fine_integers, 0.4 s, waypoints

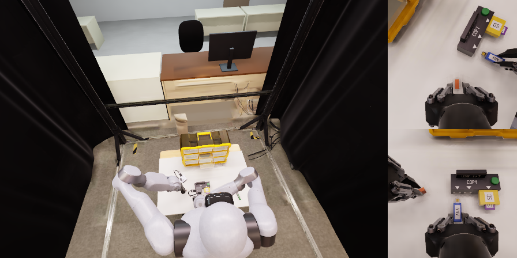R 318 45 25, 41 1 -91, 4 -100 0, 19. L 378 148 23, 13 -23 -96, -87 -50 0, 23. Camera -80 74 1383, 63 -3 -78, -9 -100 -3
31765,4463,2481,-30662,-565,-6663,1932,37833,14807,2337,25873,-14921,3429,2331

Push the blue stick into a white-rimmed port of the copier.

31759,4451,2474,-30656,-573,-6675,624,38749,13115,5118,23713,-15676,4895,2378
